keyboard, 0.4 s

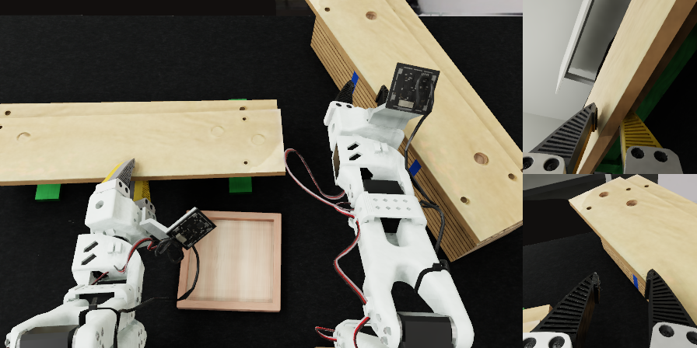R 129 428 304, 2 33 94, 99 15 -8, 27. L -132 491 228, -6 23 97, 39 90 -19, 12. Camera 573, 3 90 43, 100 -3 0

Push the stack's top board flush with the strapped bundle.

R> x2 L> a10 r43 w4 i6 q3 j1 x12
